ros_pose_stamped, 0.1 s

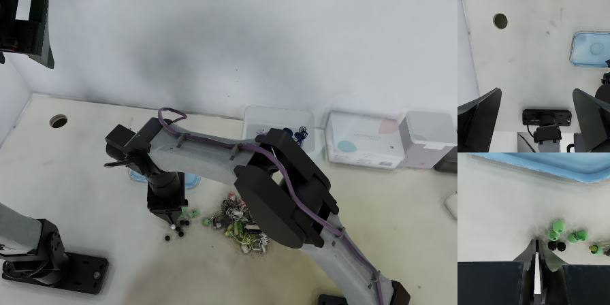R 145 107 13, 4 0 -100, 22 -98 1, 4. L 280 359 313, 48 1 -88, 2 -100 0, 87. Camera -107 -58 715, 53 8 -85, 16 -99 0
right_pose: {position: {x: 0.1452, y: 0.1067, z: 0.0131}, orientation: {x: 0.994, y: 0.111, z: 0.018, w: 0.004}}
right_gripper: {position: 0.0036}
left_pose: {position: {x: 0.2797, y: 0.3591, z: 0.3127}, orientation: {x: -0.969, y: -0.008, z: -0.247, w: 0.005}}
left_gripper: {position: 0.0870}

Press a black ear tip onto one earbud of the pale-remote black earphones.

right_pose: {position: {x: 0.1452, y: 0.1066, z: 0.0400}, orientation: {x: 0.994, y: 0.111, z: 0.018, w: 0.004}}
right_gripper: {position: 0.0000}
left_pose: {position: {x: 0.2796, y: 0.3590, z: 0.3127}, orientation: {x: -0.969, y: -0.008, z: -0.247, w: 0.004}}
